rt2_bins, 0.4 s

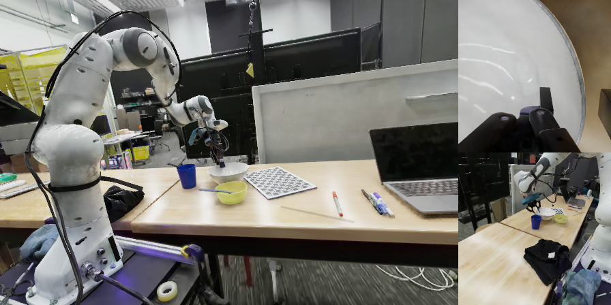R 538 -169 65, -34 -34 -87, 63 61 -49, 38. Camera -380 -594 367, 90 37 -23, 35 -93 -12

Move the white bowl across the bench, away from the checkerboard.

0 128 128 128 128 128 128 255
